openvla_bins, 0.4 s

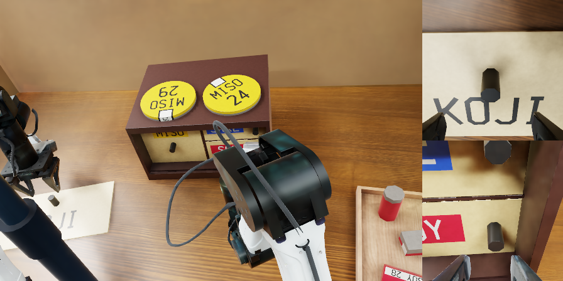R 98 49 816, 20 -56 81, 97 1 -23, 27. L -400 118 874, 18 78 60, 98 -18 -6, 59. Camera 700, -16 -69 -71

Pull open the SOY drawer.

127 123 135 128 128 128 70 128 128 128 128 128 128 162
